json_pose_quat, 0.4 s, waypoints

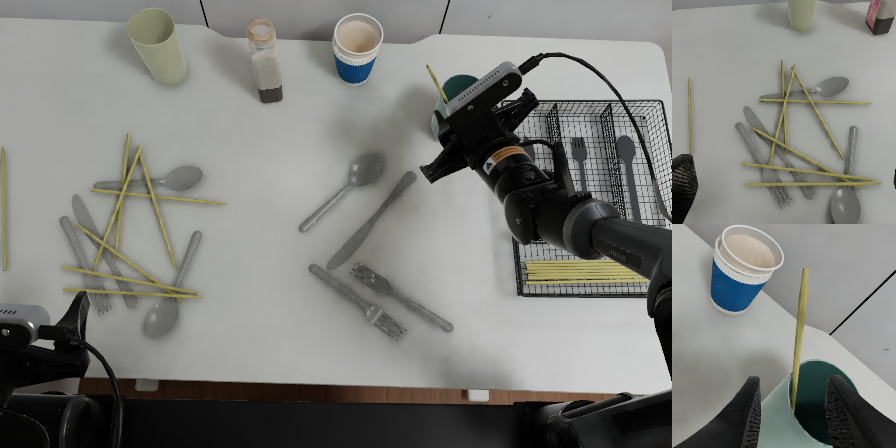R 410 -169 161, 84 28 -47, 49 -77 41, 32. L 114 298 266, 83 0 -56, -2 -100 -4, 100. Camera -1 -1 845, 33 -1 -94, 1 -100 2
{"right": {"position": [0.410, -0.169, 0.161], "rotation": [0.042, 0.790, 0.337, 0.511], "gripper": 0.032}, "left": {"position": [0.114, 0.298, 0.266], "rotation": [0.011, -0.883, 0.017, -0.468], "gripper": 0.100}}

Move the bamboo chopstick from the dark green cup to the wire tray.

{"right": {"position": [0.416, -0.163, 0.172], "rotation": [0.035, 0.785, 0.325, 0.526]}}
